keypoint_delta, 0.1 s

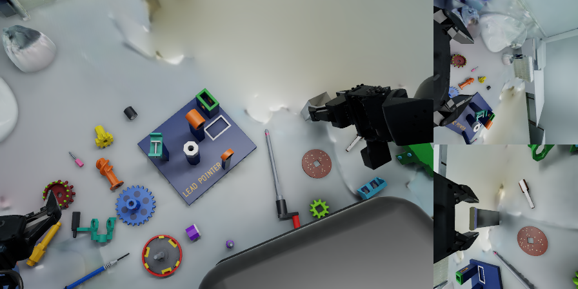R 263 807 309, -21 87 44, -89 1 -45, 73. L -339 623 73, -9 58 81, 99 1 10, 107. Camera 907, 0 97 25, 100 0 0

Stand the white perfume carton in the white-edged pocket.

R498506502503501501495500497
